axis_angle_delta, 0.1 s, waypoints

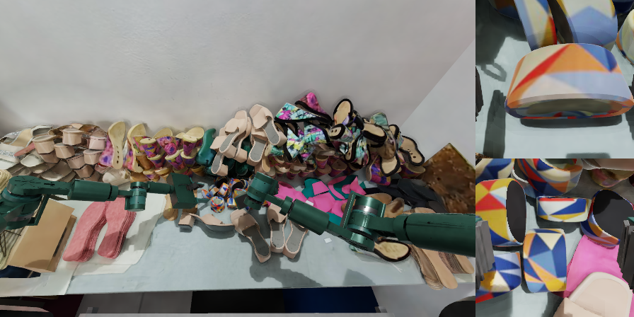R 490 -89 103, 60 -15 -79, 24 -91 35, 64. L 519 159 32, 29 -66 -69, -92 -38 -2, 76. Base. Camera 60 -1 837, 64 0 -77, 0 -100 0

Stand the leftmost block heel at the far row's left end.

right position: 0.0 0.0 0.0; gripper: 6.3
left rotation: -0.16 0.47 0.87 0.2; gripper: 5.8
base: 0.0 0.0 0.1
